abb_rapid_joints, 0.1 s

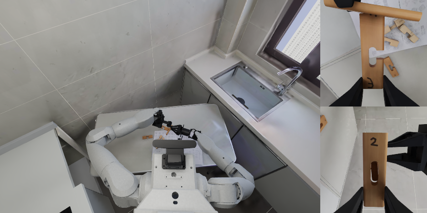R joints -14 -40 43 95 57 35 -13, 520 -17 176, 31 95 1, 2 -2 100, 27. L joints 64 43 -80 -105 -16 41 81, 528 85 200, 4 -5 -100, -94 34 -6, 27. Camera -110 38 1445, 55 3 -83, 2 -100 -2
T_ROB_R: MoveAbsJ [-14.1,-40.0,43.4,94.9,57.3,35.3,-13.0], vmax, fine, tool0;
T_ROB_R: g_MoveTo 27.1;
T_ROB_L: MoveAbsJ [63.6,43.2,-80.3,-104.6,-15.7,40.5,80.5], vmax, fine, tool0;
T_ROB_L: g_MoveTo 27.0;

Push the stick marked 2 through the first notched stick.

T_ROB_R: MoveAbsJ [-13.9,-40.1,43.3,94.9,57.5,34.8,-12.8], vmax, fine, tool0;
T_ROB_R: g_MoveTo 0.0;
T_ROB_L: MoveAbsJ [62.5,43.2,-79.1,-103.4,-13.0,35.8,80.3], vmax, fine, tool0;
T_ROB_L: g_MoveTo 0.0;
